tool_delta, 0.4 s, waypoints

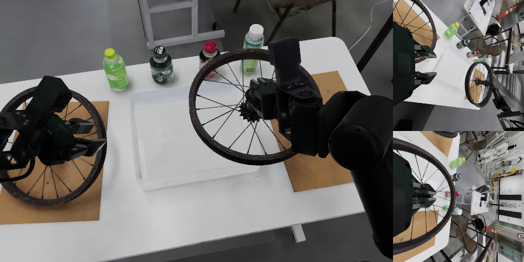R 138 622 444, -23 60 77, 95 -2 31, 9. L -216 627 319, 51 74 44, 63 3 -78, 41. Camera 892, 0 88 47, 100 0 0

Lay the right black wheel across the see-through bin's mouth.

R487363550504501500491 L520492516487491517499
